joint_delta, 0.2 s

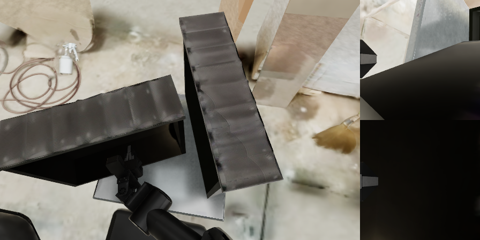R joints -12 -12 73 -76 -26 3 -42, 361 96 55, 84 33 -44, 42 -89 14, 0. L joints -11 47 -34 -44 18 -33 -67, 337 351 55, 13 -77 -63, -98 -21 5, 0. Camera 176 -171 872, 39 11 -92, 18 -98 -4

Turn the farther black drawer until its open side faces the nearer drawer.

R492500511504493493495500
